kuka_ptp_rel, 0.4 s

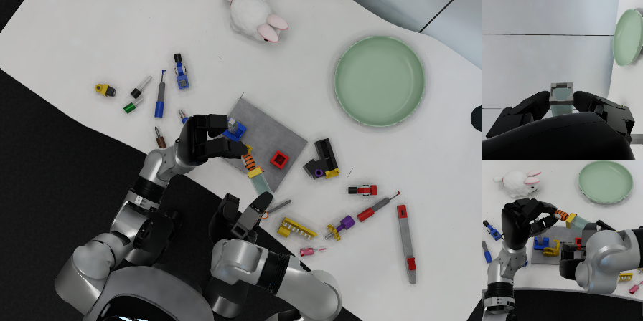R joints -99 -40 71 -30 -49 -76 49, 280 -53 250, 100 -8 -1, -1 -1 -100, 23, tips -10 59 134, -11 91 131, -47 33 64. L joints -27 -2 14 23 67 -55 42, 333 22 248, 46 -89 4, 3 6 100, 18, tips 4 69 123, 7 94 130, 44 39 55. Camera 242 -26 1392, 6 4 -100, 50 -87 0

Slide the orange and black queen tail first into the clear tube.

R: PTP_REL {A1 0.00, A2 -0.06, A3 0.00, A4 0.00, A5 0.00, A6 -0.05, A7 -0.08}
R: GRIP(0.0)
L: PTP_REL {A1 -0.03, A2 0.13, A3 0.06, A4 -0.12, A5 -0.40, A6 -0.01, A7 -0.39}
L: GRIP(0.0)
